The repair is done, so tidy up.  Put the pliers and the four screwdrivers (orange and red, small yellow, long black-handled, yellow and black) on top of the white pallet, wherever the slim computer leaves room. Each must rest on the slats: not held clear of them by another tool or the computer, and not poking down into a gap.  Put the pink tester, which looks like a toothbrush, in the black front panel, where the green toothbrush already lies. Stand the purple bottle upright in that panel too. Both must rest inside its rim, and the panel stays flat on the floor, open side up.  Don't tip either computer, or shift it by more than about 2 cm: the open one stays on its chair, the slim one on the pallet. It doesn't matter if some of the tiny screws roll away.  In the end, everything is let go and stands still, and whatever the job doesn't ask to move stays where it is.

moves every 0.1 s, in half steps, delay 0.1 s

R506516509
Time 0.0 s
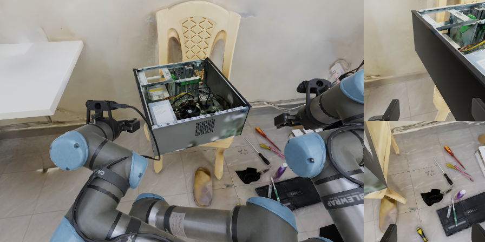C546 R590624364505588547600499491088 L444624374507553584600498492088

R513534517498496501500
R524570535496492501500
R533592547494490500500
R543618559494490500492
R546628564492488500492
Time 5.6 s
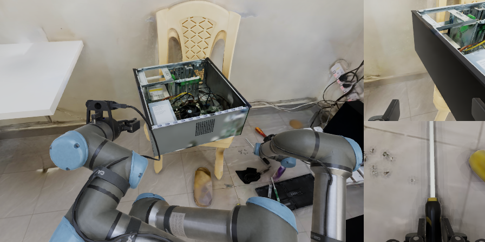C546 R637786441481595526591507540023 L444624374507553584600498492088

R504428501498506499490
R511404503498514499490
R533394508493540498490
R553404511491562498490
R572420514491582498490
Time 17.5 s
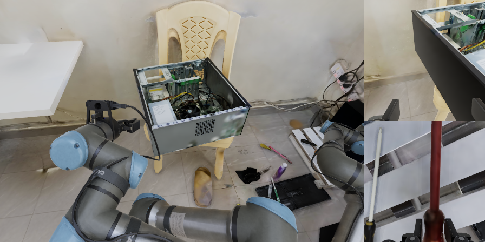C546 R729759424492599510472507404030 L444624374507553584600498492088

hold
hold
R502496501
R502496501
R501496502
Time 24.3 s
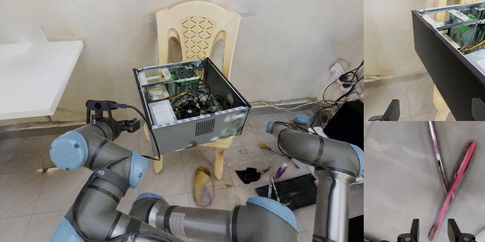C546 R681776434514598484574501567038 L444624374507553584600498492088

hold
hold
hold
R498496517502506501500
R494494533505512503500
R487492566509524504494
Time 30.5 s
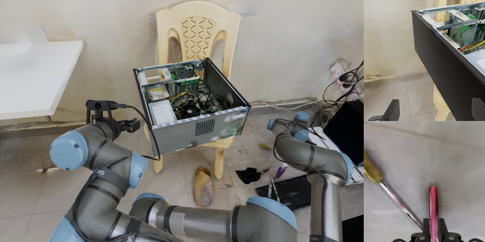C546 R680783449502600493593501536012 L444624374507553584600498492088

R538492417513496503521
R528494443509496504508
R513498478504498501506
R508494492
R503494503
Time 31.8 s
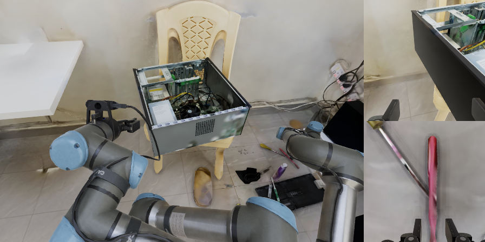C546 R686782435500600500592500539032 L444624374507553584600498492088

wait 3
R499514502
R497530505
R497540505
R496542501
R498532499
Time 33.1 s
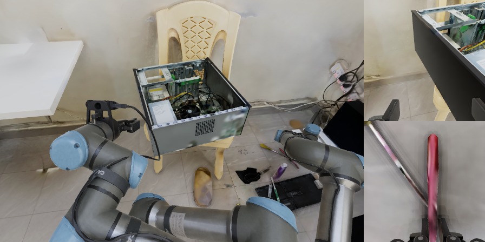C546 R686788436500600500592500540014 L444624374507553584600498492088

R498506499500500500488
R498504499500500500488
R498506499498500501488
R498506499
R498506499
R498506499
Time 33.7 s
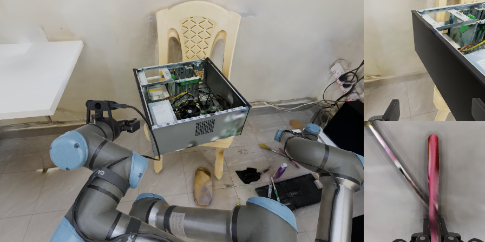C546 R686788436500600500592500540012 L444624374507553584600498492088

R498506499
R499506498
R499506498
R499506498
R499506498
R498504499
R498490499
R499476496
R498442494501502502490
R500414494502504501490
R497416466502522506490
R495432437503536510490
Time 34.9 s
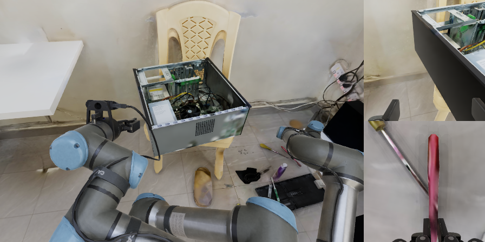C546 R686779434499600500592501538012 L444624374507553584600498492088

R491460397503560518490
R487472377501572520490
R480488366498582521490
R478490371495582520490
R477492386493582514490
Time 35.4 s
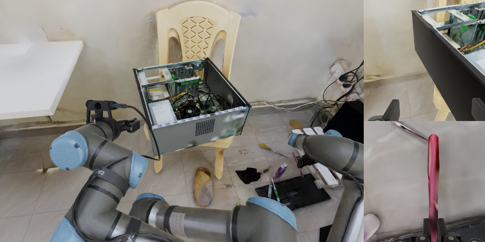C546 R682772410486599503598514489012 L444624374507553584600498492088

R478492396490584509490
R482488424487582497490
R486486442485582492490
R495490466485578483490
R498496478487576481490
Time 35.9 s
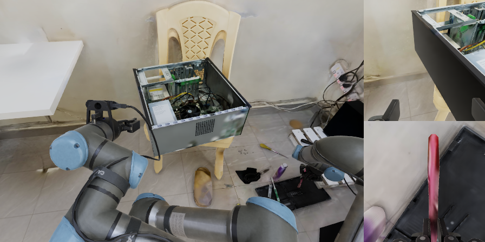C546 R678771390487599503571512431012 L444624374507553584600498492088

R500518492491560482490
R501536498493548483490
R501546502497526490490
R499546498498512494490
R499528498
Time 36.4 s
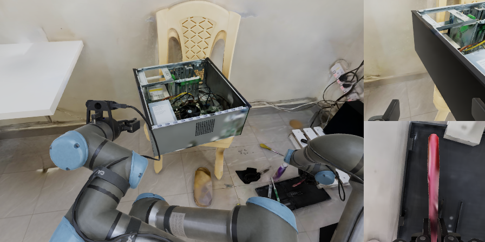C546 R678776388500600500540500408012 L444624374507553584600498492088

R500514500
hold
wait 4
R500512500
R499526498
R501534498
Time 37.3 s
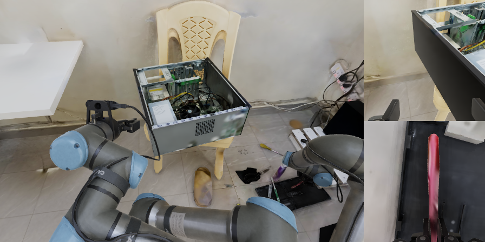C546 R678780388500600500540500408012 L444624374507553584600498492088

R501532498
R502524499
R500520500
R500510500
R500504500
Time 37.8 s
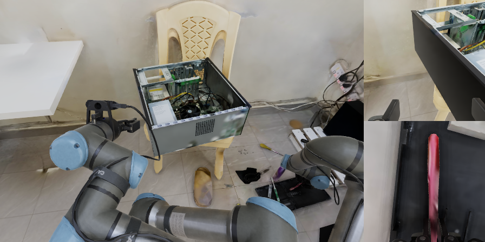C546 R678786388500600500540500408012 L444624374507553584600498492088

hold
hold
R502500499500502500518
R502498499500502500518
R500498500500500500518
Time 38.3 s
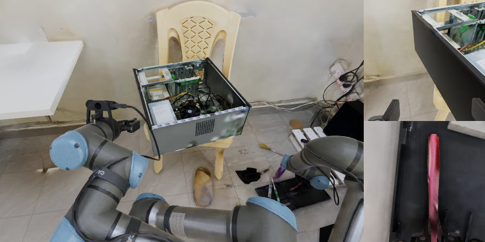C546 R678786388500600500540500408016 L444624374507553584600498492088

R500500500500500500509
hold
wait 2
R500480500
R500462500
R495430489500506500500
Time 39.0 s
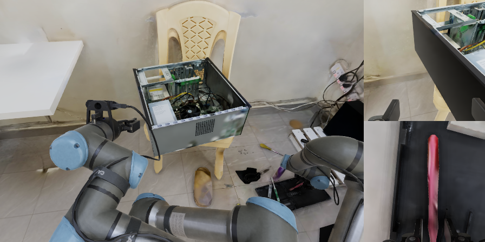C546 R678785388500600500539500408030 L444624374507553584600498492088

R490414480499512502500
R465424441499536502504
R445444413497556503500
R411468394496572499508
R397474402493574496500
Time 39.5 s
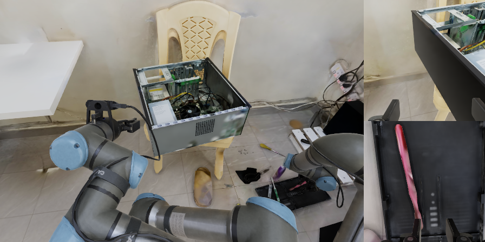C546 R671771376499600498516499401034 L444624374507553584600498492088

R374484418492570492507
R368486432491566490500
R356488452492558486506
R354488459491556484500
R350488468493552481506
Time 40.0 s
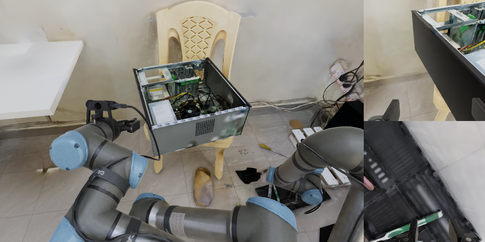C546 R642768359503600491464493407042 L444624374507553584600498492088

R350488468493552483500
R349492470495550481505
R350492472495548481500
R350500472496548478505
R351504472496548478500
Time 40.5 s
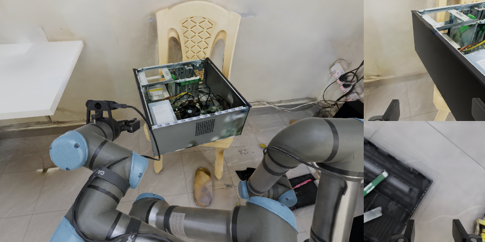C546 R608766352513598483430497429049 L444624374507553584600498492088

R371524469498542478505
R392540467497536480500
R438548471499522488500
R472544481498512494500
R497526490
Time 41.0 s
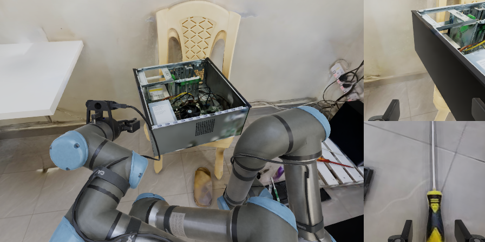C546 R584773346521595477413507451054 L444624374507553584600498492088

R499512496
hold
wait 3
R501514496
R501528496
R504544491
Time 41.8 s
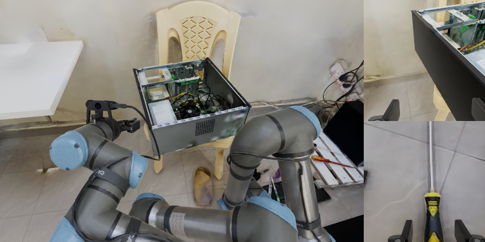C546 R584777345521595476413507451054 L444624374507553584600498492088

R506548490500498500500
R508542490
R508532492
R507522494
R507520494
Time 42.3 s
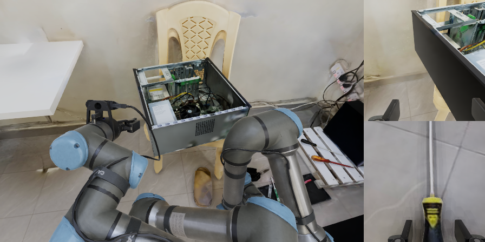C546 R585785343521595476413507451054 L444624374507553584600498492088

R503510497500500500460
R502500499500500500460
R500494500500500500460
R500496500500500500463
R500498500500500500470
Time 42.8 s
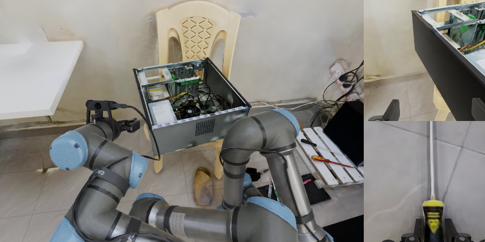C546 R585787343521595476413507451031 L444624374507553584600498492088

R501498502502500499470
R501498502502500499470
R501482502
R500468500
R508430506
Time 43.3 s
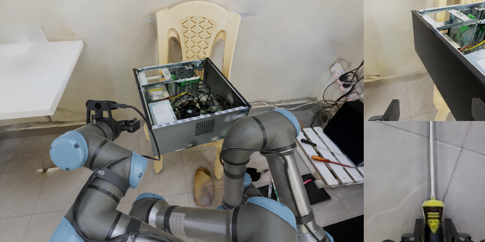C546 R585785343521595477413507451031 L444624374507553584600498492088

R516408512501498502490
R549388534502494501490
R576390550503490503490
R601398568503486503490
R607408573503486503490
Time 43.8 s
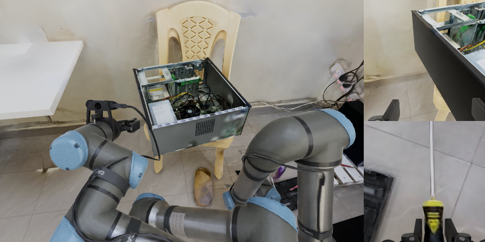C546 R595765349521595478415506447031 L444624374507553584600498492088

R614418577502486501490
R616422576504486501490
R621430579505484503490
R621434579505484503490
R624442584502484501490
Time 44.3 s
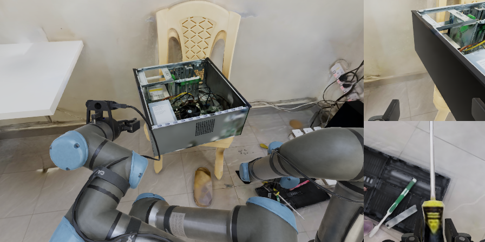C546 R620747366521596483422506438031 L444624374507553584600498492088

R624448584502484499490
R627460586500484500490
R627468586500484500490
R629478587500484500490
R630486589502484499490
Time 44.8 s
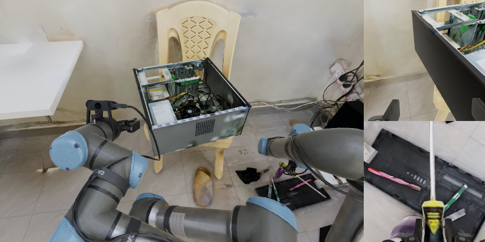C546 R649737385523597487430507429031 L444624374507553584600498492088

R630496589499484498490
R630502589499486498490
R630512589498486499490
R630518589499486498490
R626524590498484499490
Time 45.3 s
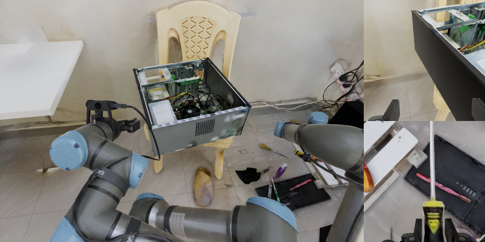C546 R678736406525596490439507421031 L444624374507553584600498492088

R627528588497484497490
R625534588497484497490
R625540586499486496490
R623550587497486497490
R620558583497486497490
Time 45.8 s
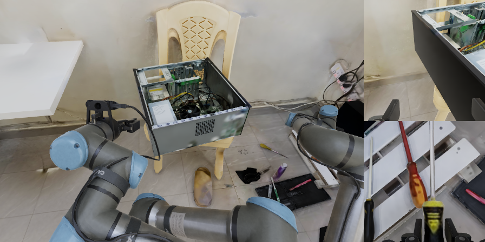C546 R706743427528596492450508414031 L444624374507553584600498492088

R602570572497488497490
R587576559498490499490
R551570534498494499490
R529556517
R506532500
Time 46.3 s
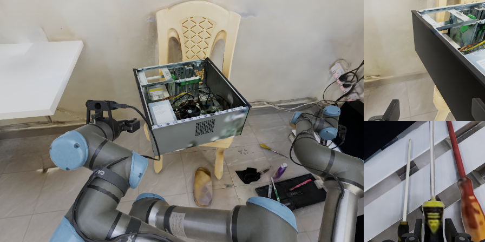C546 R725757441531595493457507410031 L444624374507553584600498492088

R505514503
hold
hold
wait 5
R500518500
R502534499
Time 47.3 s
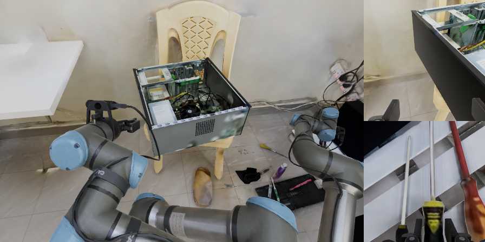C546 R726760441531595493457507410031 L444624374507553584600498492088

R502544499
R502540499
R500532500
R501524502
R501512502
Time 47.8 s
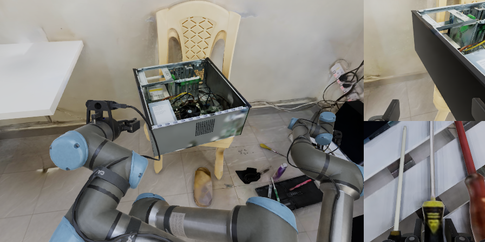C546 R726768441531595492457507410031 L444624374507553584600498492088

R501506502
hold
hold
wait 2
R500498500500500500514
R500498500500500500513
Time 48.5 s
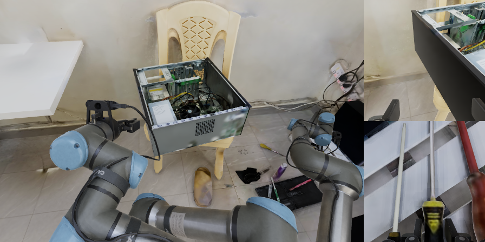C546 R726770441531595492457507410031 L444624374507553584600498492088

R500498500500500500513
R500498500500500500507
hold
hold
R494480502
R488462503
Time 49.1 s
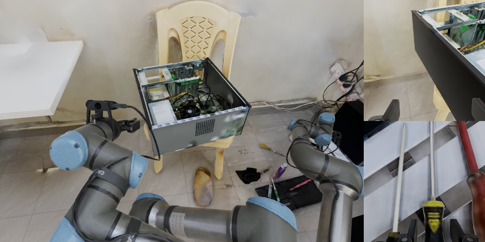C546 R726769441531595492457507410043 L444624374507553584600498492088

R467436509
R450422516502500501500
R410442527504502507500
R383468536508504512500
R358498543508504514500
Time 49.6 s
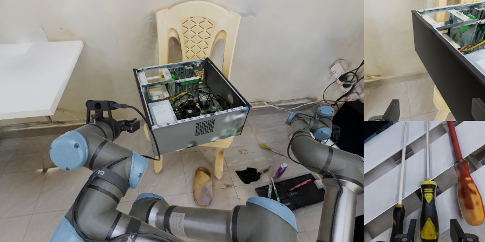C546 R715758444528596493456507410043 L444624374507553584600498492088

R354504544510504514500
R350512545510506514505
R349514545511506516505
R349514545511506516507
R350514543509504516500
